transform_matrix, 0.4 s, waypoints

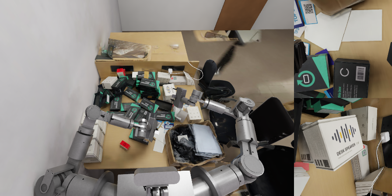R 733 -250 269, 76 28 -59, 64 -22 73, 96. L 374 -57 209, 5 -32 -95, -92 36 -17, 78. Camera -97 36 1415, 57 -3 -82, -6 -100 0
right matrix: -0.077 0.645 0.760 0.733 0.936 -0.216 0.278 -0.250 0.344 0.733 -0.587 0.269; gripper: 0.096
left matrix: -0.397 -0.917 0.047 0.374 -0.875 0.362 -0.321 -0.057 0.277 -0.169 -0.946 0.209; gripper: 0.078

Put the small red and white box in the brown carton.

right matrix: -0.076 0.645 0.760 0.734 0.936 -0.216 0.278 -0.250 0.344 0.733 -0.588 0.269
left matrix: -0.550 -0.835 -0.019 0.366 -0.819 0.544 -0.184 0.084 0.164 -0.085 -0.983 0.143; gripper: 0.077
